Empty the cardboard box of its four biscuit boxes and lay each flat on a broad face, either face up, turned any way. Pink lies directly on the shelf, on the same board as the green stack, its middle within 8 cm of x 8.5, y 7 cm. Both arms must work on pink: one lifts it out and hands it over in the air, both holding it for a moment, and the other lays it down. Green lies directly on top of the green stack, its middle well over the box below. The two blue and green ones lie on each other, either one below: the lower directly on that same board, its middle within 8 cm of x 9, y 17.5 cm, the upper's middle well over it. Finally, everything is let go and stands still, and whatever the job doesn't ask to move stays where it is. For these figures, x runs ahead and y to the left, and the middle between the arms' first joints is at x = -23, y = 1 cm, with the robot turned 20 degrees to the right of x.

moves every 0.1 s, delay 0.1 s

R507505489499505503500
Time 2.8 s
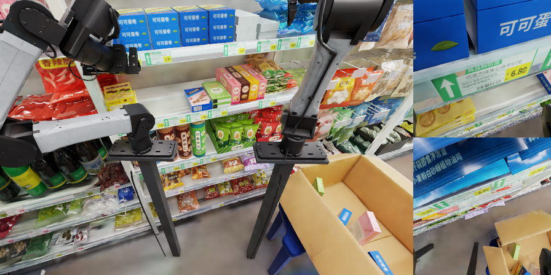C540 R577533427502588547600500494098 L436550391502554584600499499099

R515510477498510505500
R524520464497518509500
R527524456497523512500
R528533456497527514500
R529541461496529515500
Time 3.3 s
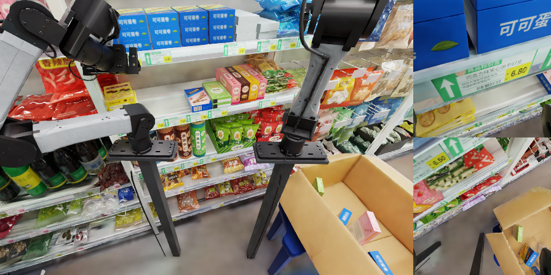C540 R588541415506591540596506472098 L436550391502554584600499499099

R530550468495529516500
R533552474496530515500
R535555476496530514500
R536558477496531514500
R536561476496531514500
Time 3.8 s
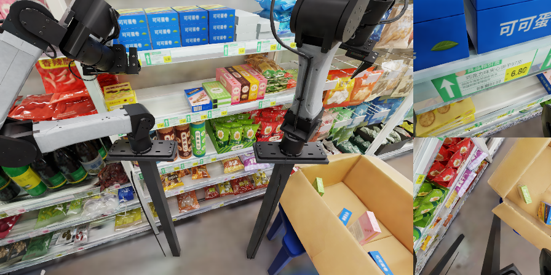C540 R601564398502596526573517434098 L436550391502554584600499499099

R536562474497531513500
R535562472497531512500
R533563470497532511500
R531564468497532511500
R530565465496532510500
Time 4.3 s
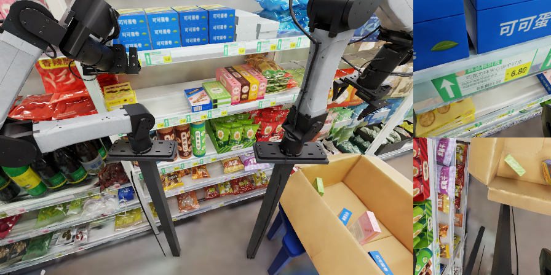C540 R614591384492598518535520409098 L436550391502554584600499499099

R527566462496532509500
R525566460495533509500
R522567458495533508500
R520568457494533508500
R517568456494533507500
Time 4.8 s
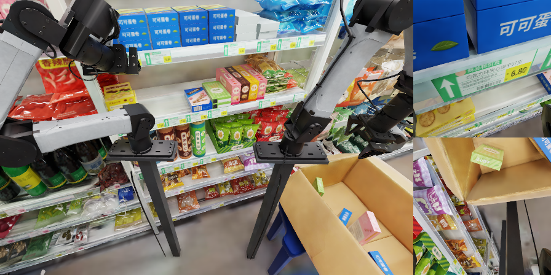C540 R623618368485597518491517402098 L436550391502554584600499499099

R515568456493533507500
R516567457493533506500
R519567459493533504500
R517563464493531503500
R512560468494529504500
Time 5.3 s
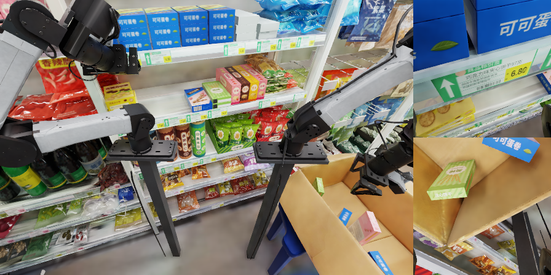C540 R626647352482596520450508414098 L436550391502554584600499499099

R507549477495523504500
R503541483496519504500
R500526490497513504500
R498517493498509504500
R497509496499506504500
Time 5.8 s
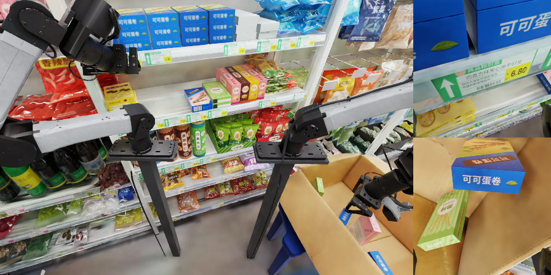C540 R629664345484597521430504428098 L436550391502554584600499499099

R496505497499504504500
R494504498499503504500
R492503498499502505500
R491503498500502505500
R491503498500502505500
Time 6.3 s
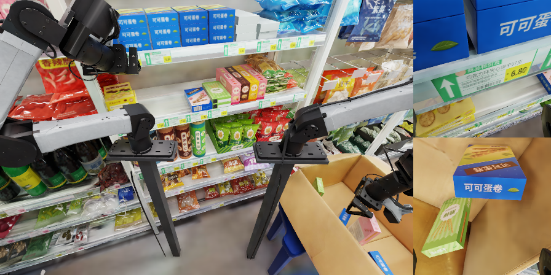C540 R630665345486597521429504430098 L436550391502554584600499499099

R491503499500502505500
R491503499500502505500
R491503499500502505500
R491503499500502505500
R491503499500502505500
R491503499500502505500
R491501499500501505500
R492500500500500504500
R492499501500500504500
R492499501500500504500
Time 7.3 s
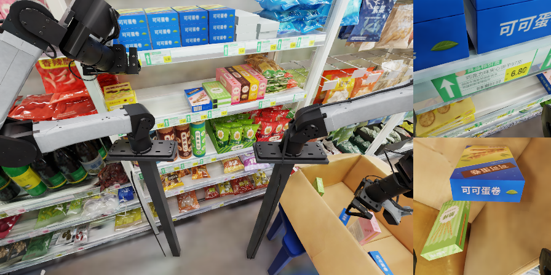C540 R630666344486597521427504431098 L436550391502554584600499499099

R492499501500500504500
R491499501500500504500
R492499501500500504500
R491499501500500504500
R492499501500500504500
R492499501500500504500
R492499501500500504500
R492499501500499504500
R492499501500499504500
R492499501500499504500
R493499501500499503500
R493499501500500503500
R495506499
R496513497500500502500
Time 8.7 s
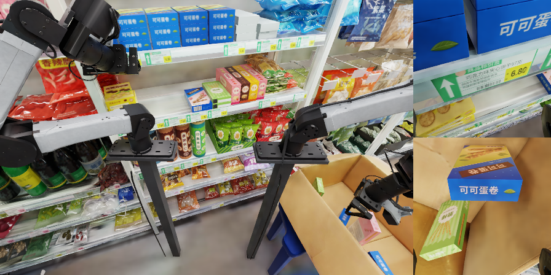C540 R630666344485597520427503432098 L436550391502554584600499499099

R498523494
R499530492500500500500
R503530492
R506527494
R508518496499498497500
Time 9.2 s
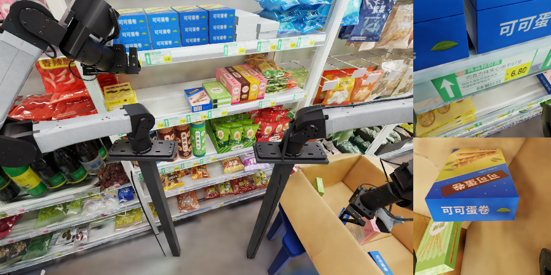C540 R628676342482596521425501434098 L436550391502554584600499499099

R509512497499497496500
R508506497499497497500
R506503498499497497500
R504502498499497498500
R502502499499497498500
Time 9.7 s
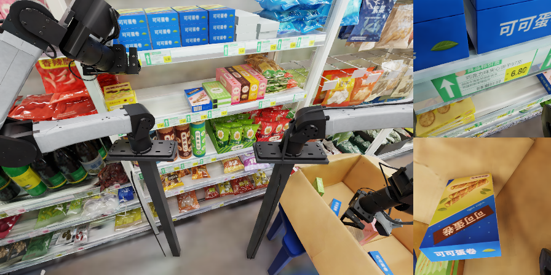C540 R630680342483596521425501434098 L436550391502554584600499499099

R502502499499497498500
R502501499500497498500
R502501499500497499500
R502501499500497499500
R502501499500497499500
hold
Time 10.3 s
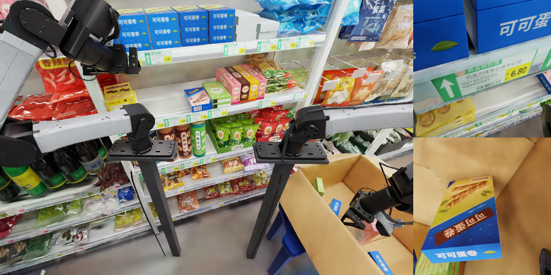C540 R630680341484597520425502434098 L436550391502554584600499499099

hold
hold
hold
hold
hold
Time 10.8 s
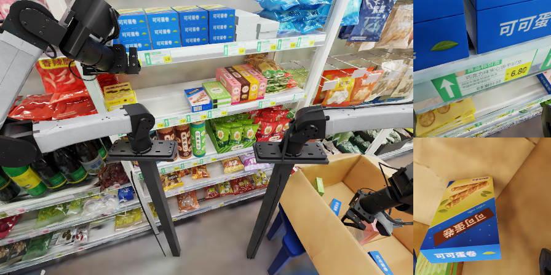C540 R630680341484597520427502432098 L436550391502554584600499499099

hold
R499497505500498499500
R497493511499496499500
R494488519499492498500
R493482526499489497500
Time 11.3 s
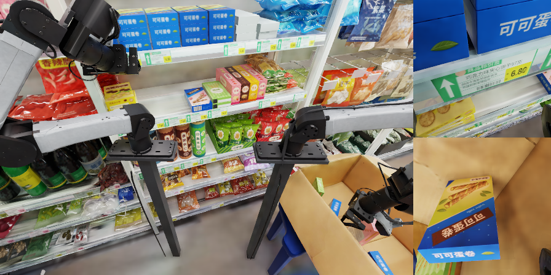C540 R629680342483596520428501431098 L436550391502554584600499499099

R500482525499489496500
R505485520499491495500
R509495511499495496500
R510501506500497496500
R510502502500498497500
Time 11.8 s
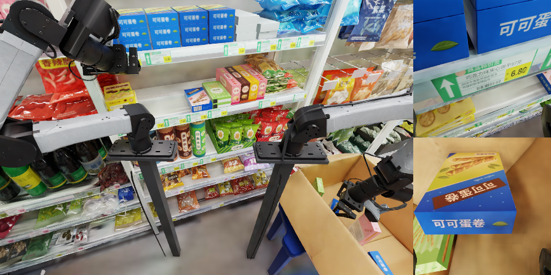C540 R624679350480596518437501423098 L436550391502554584600499499099

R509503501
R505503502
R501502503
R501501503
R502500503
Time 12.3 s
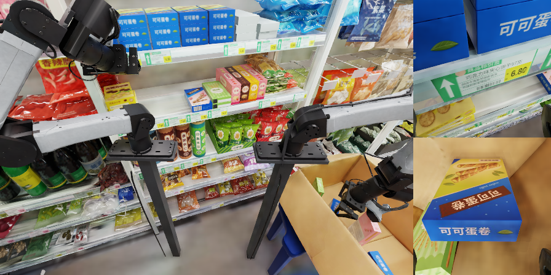C540 R626679350481597518437502422098 L436550391502554584600499499099

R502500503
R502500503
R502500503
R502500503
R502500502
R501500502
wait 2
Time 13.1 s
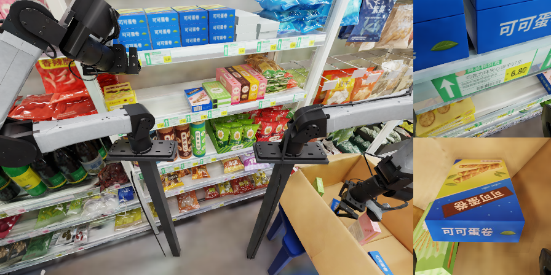C540 R627680351482597517438502422098 L436550391502554584600499499099

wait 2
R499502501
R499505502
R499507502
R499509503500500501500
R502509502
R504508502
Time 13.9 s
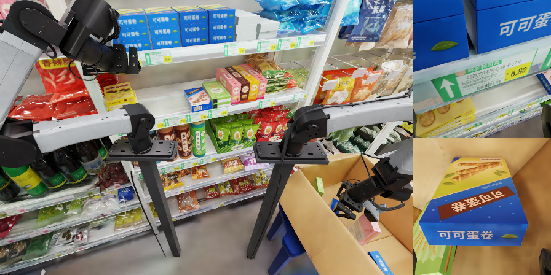C540 R626682351481597517439502421098 L436550391502554584600499499099

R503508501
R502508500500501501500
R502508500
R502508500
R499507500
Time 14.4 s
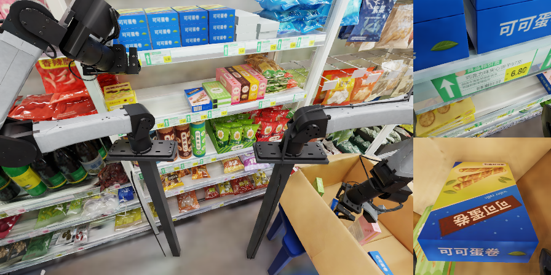C540 R627685352481597517439502421098 L436550391502554584600499499099

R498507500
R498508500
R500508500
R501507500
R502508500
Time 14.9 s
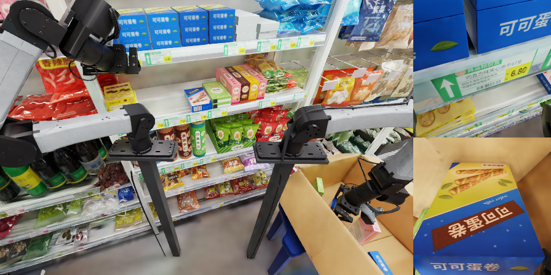C540 R626688352480596517439502421098 L436550391502554584600499499099

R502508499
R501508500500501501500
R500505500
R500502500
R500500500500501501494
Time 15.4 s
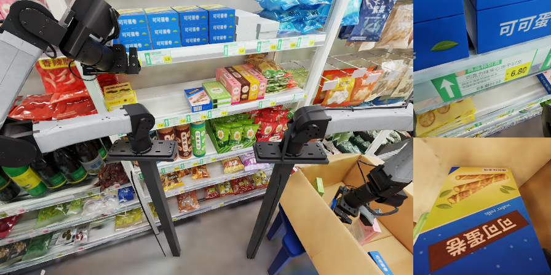C540 R627691352480596517439502421098 L436550391502554584600499499099

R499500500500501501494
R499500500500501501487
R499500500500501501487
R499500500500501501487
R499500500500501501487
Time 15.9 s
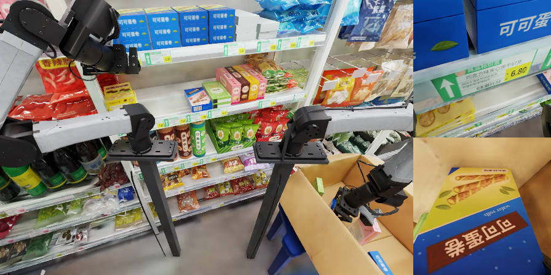C540 R627691352480596517439502421081 L436550391502554584600499499099

R499500500500501501487
R499500500500501501487
R499500500500501501494
R499500500500501501494
R499500500500501501494
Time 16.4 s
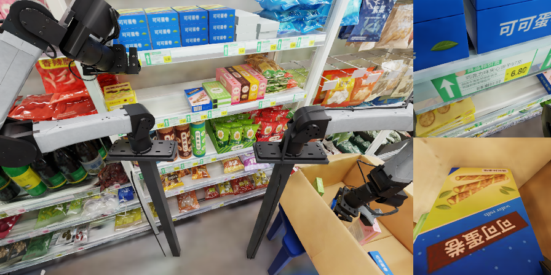C540 R627691352480596517439501421079 L436550391502554584600499499099

R499500500500501501504
hold
hold
hold
hold
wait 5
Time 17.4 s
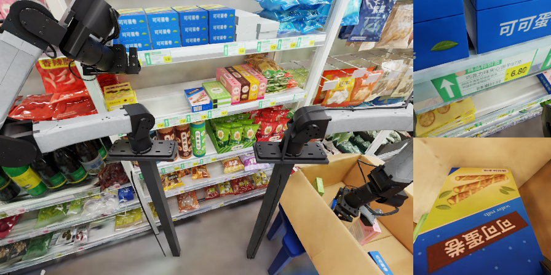C540 R627691352479596517438501421079 L436550391502554584600499499099

R499493500
R499487500
R499474500500499500500
R499462500500498500500
R506447499499495498500
R515439497498493496500
R519433498497488493500
R514431501496484493500
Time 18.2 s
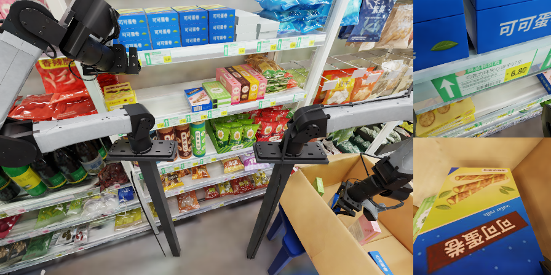C540 R626679352479596516439500421079 L436550391502554584600499499099

R505428507496480494500
R499427511497477494500
R491425518498474495500
R484424523499472496500
R471427530499469497500
